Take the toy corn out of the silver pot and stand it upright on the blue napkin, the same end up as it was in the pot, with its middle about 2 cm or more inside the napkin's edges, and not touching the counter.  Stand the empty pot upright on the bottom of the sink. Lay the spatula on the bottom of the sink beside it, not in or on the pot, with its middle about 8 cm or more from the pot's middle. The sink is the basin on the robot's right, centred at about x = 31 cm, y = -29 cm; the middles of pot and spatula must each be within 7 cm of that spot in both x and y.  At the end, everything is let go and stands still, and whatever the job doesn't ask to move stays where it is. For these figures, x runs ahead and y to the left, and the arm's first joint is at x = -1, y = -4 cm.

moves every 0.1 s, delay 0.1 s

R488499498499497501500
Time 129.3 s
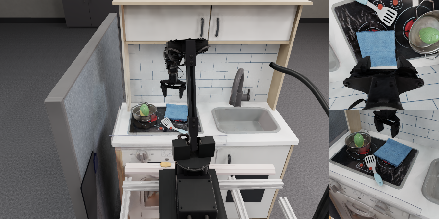C532 R510627472504600508402503521056

R473501496498493501500
R463503494497489501494
R456503493496486502494
R455504493496485502495
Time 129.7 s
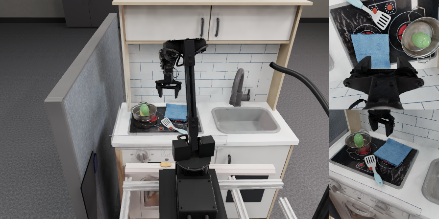C532 R502626471502600506401501514051

R460506494497486501500
R468507494497489501500
R474507495497491501500
R477507496498492500500
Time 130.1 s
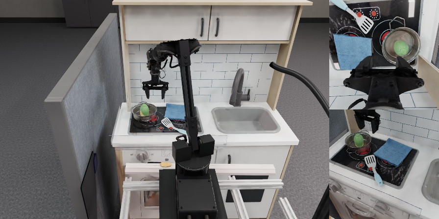C532 R491627470500600503400500503050

R479507495498493500500
R481506495498494500500
R484505496498495500500
R487505496498496500500
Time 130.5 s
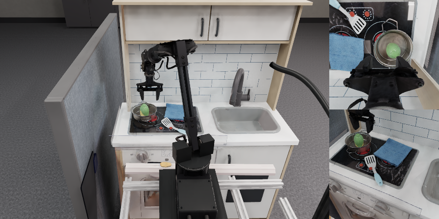C532 R487628469500600502400500499050

R488505496499497500500
R487505496499497500500
R486506497499497500500
R486506497499497500500
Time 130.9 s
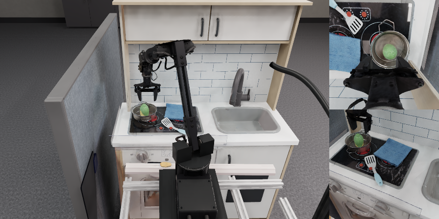C532 R485629469500600501400500497050

R489505497499497500500
R492504497
R493503497
R494503497
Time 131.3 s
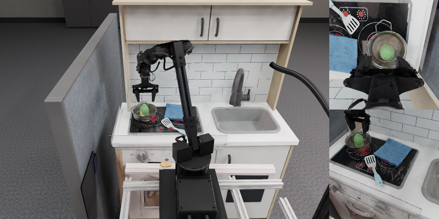C532 R484630469500600501400500496050

R494503497
R493503497
R495502498
R497501499
hold
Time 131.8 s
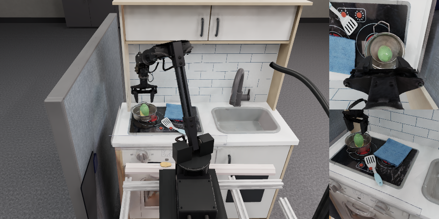C532 R482630468500600500400500495050

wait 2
R500509499
R501518498
R501523496
R502523494497500499500
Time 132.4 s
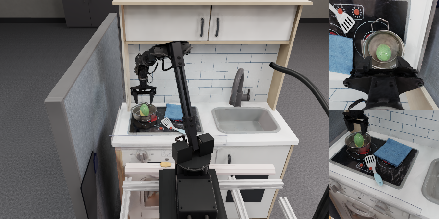C532 R481634469499600502400499495050

R503521494497500499500
R503518496
R503514496
R502511496
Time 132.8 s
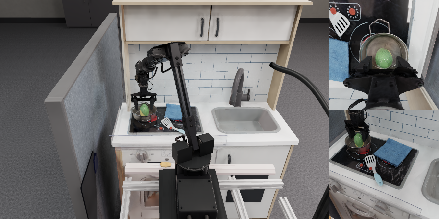C532 R482640468499600501400499495050

R502507496498500499460
R502504497499500499460
R502503497499500500463
R502503497499499500467
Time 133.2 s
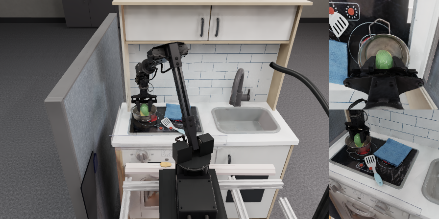C532 R482641468500600500400500495034

R502503497499500499467
R502503497499500499467
R501486499
R501470501501500500490
R501463504
